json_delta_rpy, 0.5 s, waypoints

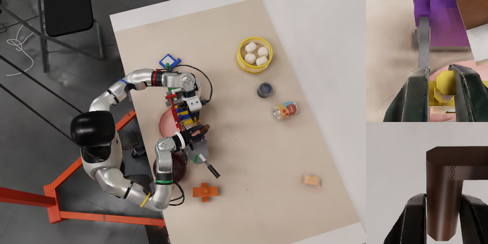R 381 -28 252, 96 23 -18, -22 97 6, 17. L 368 42 172, 4 -75 -66, -100 -6 0, 12. Camera 224 -340 1413, 7 29 -95, 97 -24 0

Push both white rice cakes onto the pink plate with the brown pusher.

{"right": {"position": {"x": -0.4, "y": 0.3, "z": -1.8}, "rotation": {"roll": -0.2, "pitch": -0.4, "yaw": 0.7}, "grip": 0.00}, "left": {"position": {"x": 0.0, "y": -2.7, "z": 0.5}, "rotation": {"roll": -0.1, "pitch": -0.2, "yaw": -0.2}, "grip": 0.00}}
